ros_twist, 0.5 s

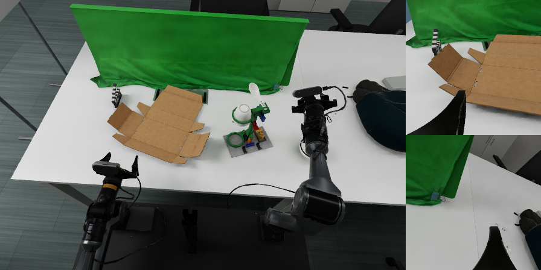R 424 -416 305, 90 -29 -32, -10 -87 49, 50. L 185 299 155, 97 0 -23, -2 -100 -8, 100. Camera -167 -20 934, 52 2 -85, 7 -100 2

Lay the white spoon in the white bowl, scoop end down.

right_twist: {linear: {x: 0.025, y: 0.126, z: -0.023}, angular: {x: 0.40, y: 0.48, z: 0.20}}
right_gripper: {position: 0.050}
left_twist: {linear: {x: 0.000, y: 0.000, z: 0.000}, angular: {x: 0.00, y: 0.00, z: 0.00}}
left_gripper: {position: 0.100}
